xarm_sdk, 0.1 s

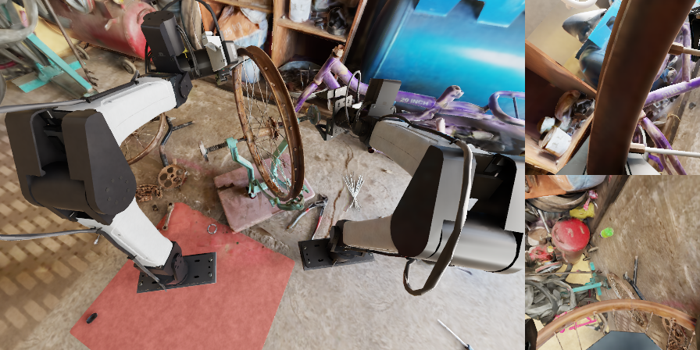R 391 -239 392, 82 41 -40, -40 -10 -91, 98. L 446 -20 546, 32 -95 0, -59 -19 -78, 14. Camera -60 -3 790, 51 -6 -86, -12 -99 0
right.set_servo_cartesian([390.7, -239.4, 392.3, -113.8, 4.7, -65.8])
right.set_gripper_position(846)
left.set_servo_cartesian([446.1, -19.8, 546.5, -90.3, -38.5, -161.3])
left.set_gripper_position(125)

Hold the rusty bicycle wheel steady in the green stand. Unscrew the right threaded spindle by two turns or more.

right.set_servo_cartesian([363.9, -236.4, 379.4, -136.6, 7.9, -67.5])
right.set_gripper_position(847)
left.set_servo_cartesian([446.1, -19.7, 546.5, -90.3, -38.6, -161.2])
left.set_gripper_position(4)
